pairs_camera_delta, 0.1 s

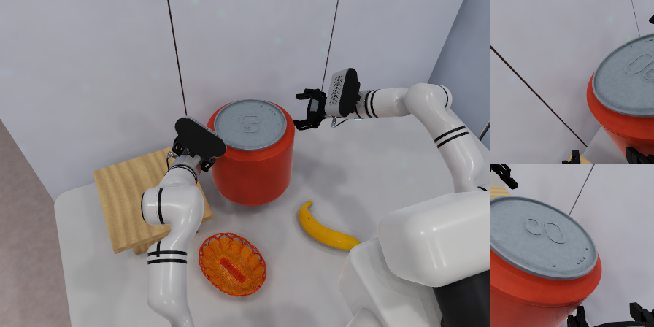R 127 -129 1064, -65 -4 76, 24 -96 16, 61. L -111 -32 994, 2 -30 95, 84 53 15, 61. Camera 998, 0 -60 -80

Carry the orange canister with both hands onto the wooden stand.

R: position x=-22 y=-16 z=-39 rotation rx=+0.4 ry=-3.7 rz=+0.2 grip=+1 | L: position x=+21 y=-38 z=-31 rotation rx=+3.5 ry=+2.3 rz=+0.7 grip=+1
